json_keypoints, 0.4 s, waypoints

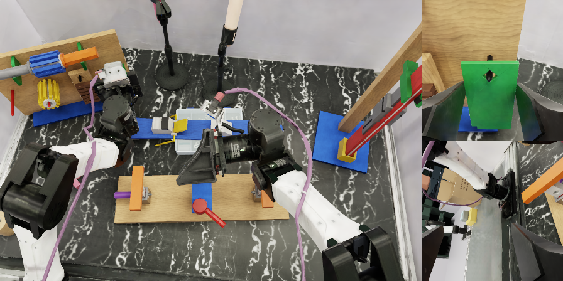R 268 28 252, -23 97 -4, 46 7 -89, 80. L 562 262 147, 93 38 3, 38 -93 -2, 58. Camera 57 -41 893, 41 3 -91, 10 -100 1
{"right": {"points": [295.1, -88.5, 255.9, 244.8, 24.6, 295.9, 290.8, 32.0, 207.1]}, "left": {"points": [451.4, 216.6, 143.6, 577.2, 225.8, 146.2, 547.8, 297.7, 147.9]}}

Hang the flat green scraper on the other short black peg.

{"right": {"points": [295.1, -88.5, 255.9, 244.7, 24.6, 296.1, 290.8, 32.0, 207.0]}, "left": {"points": [465.7, 223.1, 140.8, 583.8, 251.0, 144.0, 569.8, 285.5, 144.4]}}
